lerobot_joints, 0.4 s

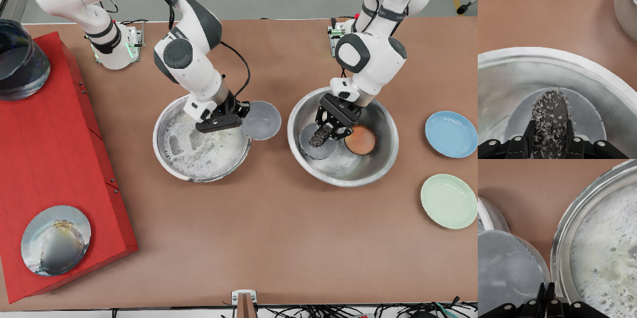R joints 27 17 21 -109 14 140 36, 437 2 227, -1 36 -93, 2 -93 -36, 5. L joints -58 0 25 -149 -68 172 83, 458 289 139, 32 -37 -87, -76 -65 0, 36. Camera 850 1 1046, -33 0 -95, 2 100 -1
{"right_j1.pos": 26.5, "right_j2.pos": 17.5, "right_j3.pos": 21.0, "right_j4.pos": -108.9, "right_j5.pos": 13.6, "right_j6.pos": 139.8, "right_j7.pos": 36.0, "right_grip.pos": 6, "left_j1.pos": -57.5, "left_j2.pos": -0.4, "left_j3.pos": 24.7, "left_j4.pos": -149.2, "left_j5.pos": -68.1, "left_j6.pos": 172.1, "left_j7.pos": 82.6, "left_grip.pos": 41}

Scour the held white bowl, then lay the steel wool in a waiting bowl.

{"right_j1.pos": 26.5, "right_j2.pos": 17.4, "right_j3.pos": 21.0, "right_j4.pos": -109.0, "right_j5.pos": 13.6, "right_j6.pos": 139.8, "right_j7.pos": 36.0, "right_grip.pos": 0, "left_j1.pos": -57.8, "left_j2.pos": 2.8, "left_j3.pos": 24.2, "left_j4.pos": -147.3, "left_j5.pos": -78.1, "left_j6.pos": 171.6, "left_j7.pos": 91.3, "left_grip.pos": 0}
